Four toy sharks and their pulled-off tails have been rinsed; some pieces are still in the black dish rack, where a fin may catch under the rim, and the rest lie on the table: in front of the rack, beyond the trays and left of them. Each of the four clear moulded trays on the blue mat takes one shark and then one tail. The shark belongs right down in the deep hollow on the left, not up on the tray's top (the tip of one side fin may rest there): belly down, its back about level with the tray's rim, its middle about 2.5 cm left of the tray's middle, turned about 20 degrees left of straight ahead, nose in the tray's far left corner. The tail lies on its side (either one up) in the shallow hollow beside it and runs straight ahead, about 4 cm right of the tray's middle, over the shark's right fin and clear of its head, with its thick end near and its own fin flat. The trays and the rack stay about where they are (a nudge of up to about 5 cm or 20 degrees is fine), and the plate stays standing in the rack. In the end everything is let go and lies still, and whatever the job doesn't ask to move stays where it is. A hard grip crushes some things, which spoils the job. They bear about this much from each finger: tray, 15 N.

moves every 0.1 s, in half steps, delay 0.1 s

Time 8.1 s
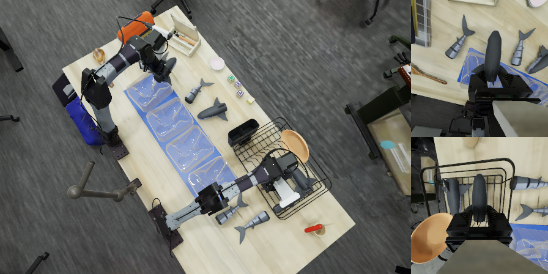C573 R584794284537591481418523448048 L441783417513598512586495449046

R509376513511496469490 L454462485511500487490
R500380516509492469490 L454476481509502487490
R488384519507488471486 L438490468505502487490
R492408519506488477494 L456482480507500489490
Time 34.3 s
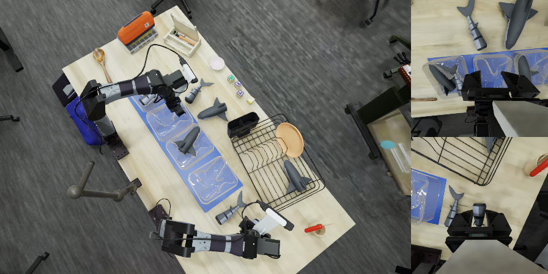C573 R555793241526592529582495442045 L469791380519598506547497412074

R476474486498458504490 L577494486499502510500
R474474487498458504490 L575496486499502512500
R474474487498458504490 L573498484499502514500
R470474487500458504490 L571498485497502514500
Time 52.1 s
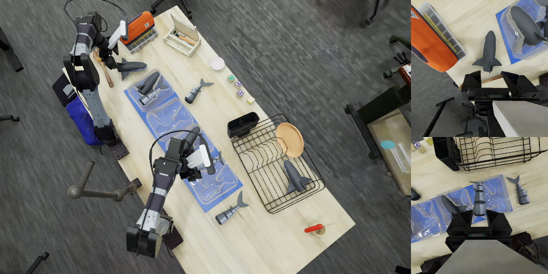C573 R493777306547587518535500406047 L388790443524597501510499401075

R481486552509468491490 L506488501
R476490555509466491490
R481490548509472493490 L498506500
R484492544508476495490 L498506500
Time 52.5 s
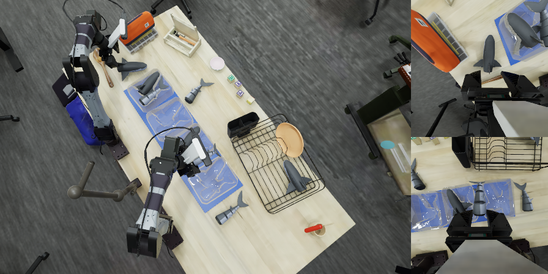C573 R490777310546585524548499412047 L389787443526597503510501400075

R484492542508478497490 L498506500
R482494540508480497490 L498506500
R482494540510480497490 L498506500
R482494538510482499490 L498506500
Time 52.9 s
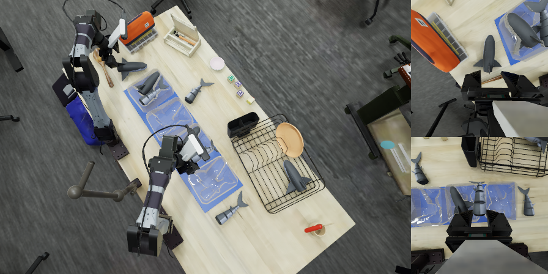C573 R488778313546585527554497416047 L389787443526597503510501400075

R484496538510482499490 L498506500
R484494538510482499490 L498506500
R485494534510484499490 L498506500
R487492530510488499490 L498506500
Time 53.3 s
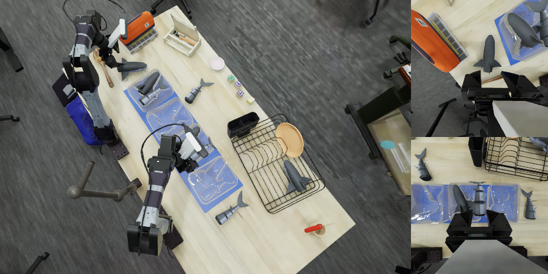C573 R487779315545584530559497419047 L389787443526597503510501400075

R491490527510490501490 L498506500
R493490525510492501490 L498506500
R492490523510494501490 L498504500
R494490523510494501490 L498504500
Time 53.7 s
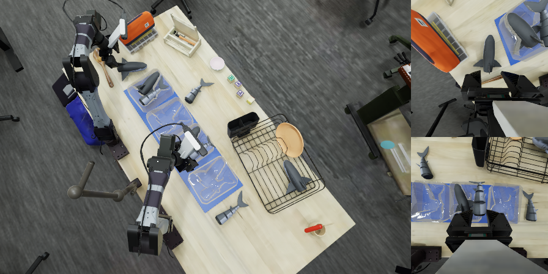C573 R486779316544584531561497421047 L389788443526597503510500400075

R494490519508496501490
R495492513506496501490
R497494508
R498494504
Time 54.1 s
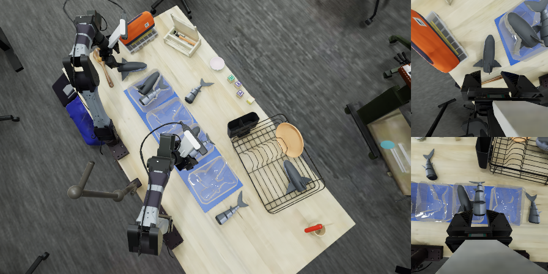C573 R485778319543583534562500422047 L389788443526597503510500400075

R500494500
R500496500
R500496500
R500496500
R500496500
R500496500
R500496500
R500496500
R500496500
R502496500
R497492508 L500528502
R492490519498502500490 L502556504
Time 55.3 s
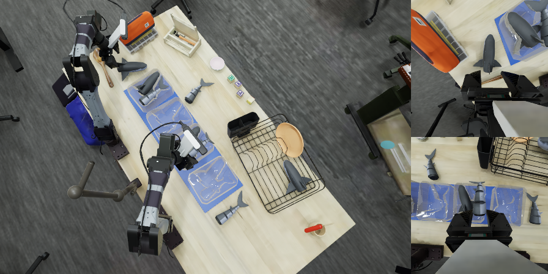C573 R485778319543583535563500422047 L389788443525597503510500400075

R492490519 L502584502
R497496514 L502592502
R497524494490504503490 L503580510
R492544485487504507490 L503568512
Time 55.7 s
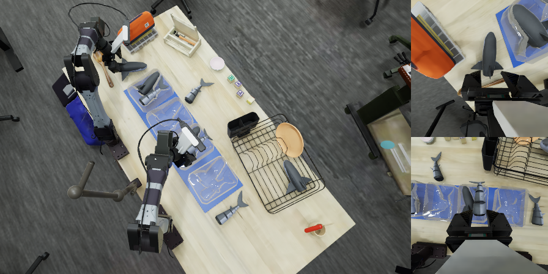C573 R483776322542583537563502423047 L389801442526597501510498400075

R484564480483504512490 L503542512
R475582474480502516490 L503524508
R471594471478502520490 L502512504
R467592473478500520490 L504510498
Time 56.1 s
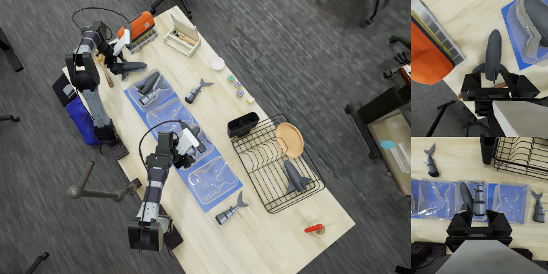C573 R481784319538587531563500422047 L389805444525597504510501400075

R467584477482500520490 L505510493
R467580477484500520490 L505510491
R474572481486502518490 L505510491496498500484
R478568484488502515490 L503506494498498500484
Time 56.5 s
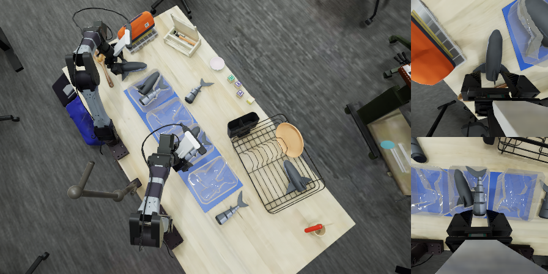C573 R477793316530592525563500422047 L389806444525597503509501400068

R485550490489502511490 L502502498500498500460
R491536491493502507490 L500502498500498500460
R495526492494502505490 L498498502500500500460
R497522490494502505490 L498498500500500500460
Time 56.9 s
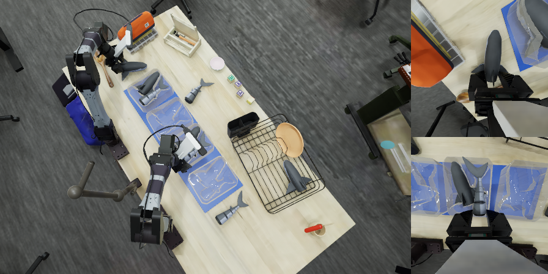C573 R476797316527593523563501422047 L390806443525597503510500400047

R497522488492502503514 L498468500500500500460
R497522486492502503510 L498438500
R499520488492500503509 L498430502
R499516490494500503500 L502412502
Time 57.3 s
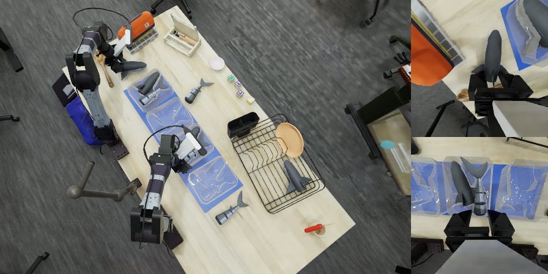C573 R475798315526594522562501422057 L389802444524597503510500400047

R499508494 L503402494
R498508496 L503386490
R498506496 L503406492
R497470494 L524406461500492496490
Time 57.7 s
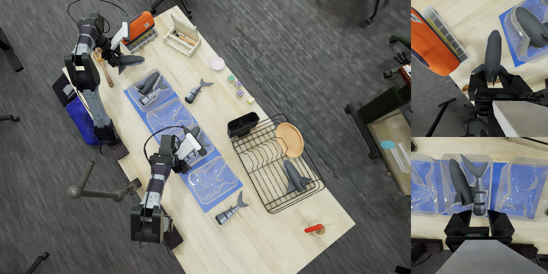C573 R475799315526594522562501422057 L389791446524597504510502401047

R495434492496496500500 L543404431496484496490
R521424506494488499513 L560410415496480496490
R549420525497480494513 L567416413500478496490
R570434533495472492508 L564438415500476496490
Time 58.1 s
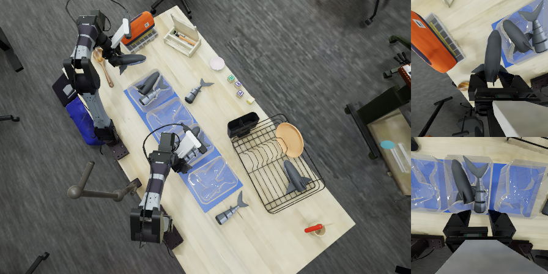C573 R477791317525594522565501424069 L397782436524597503516499401047

R554460519493476493500 L540462444500478496490
R554470520491470491500 L539474452502478496490
R561470524493468491500 L541478451504476496490
R578466536495464490500 L552476440504474496490
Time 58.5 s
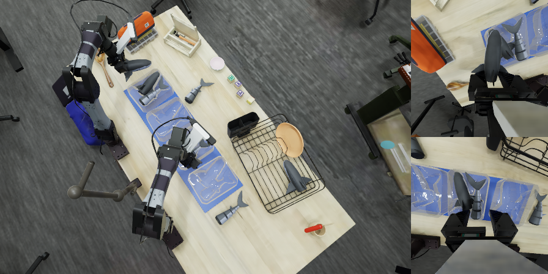C573 R486789320524595519573495431069 L403781425524597500526493404047

R568466531497470490500 L546468459508480495490
R565466529499468490500 L547466465512478495490
R569468527497466488500 L544474463510476495490
R583466530499464488500 L551478448508474495490
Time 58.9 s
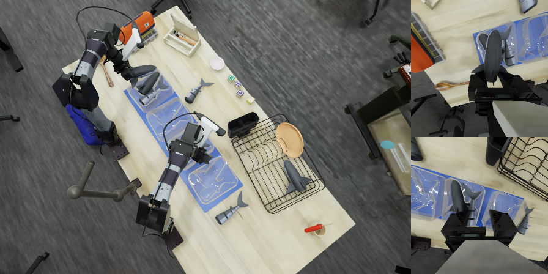C573 R497787324524595520580492441069 L411780415524597501535492407047

R573468523499472490500 L544474463508478495490
R572470519499472488500 L545474465510476495490
R575468520499468488500 L545476465510474495490
R586468519499466486500 L549480453508472495490
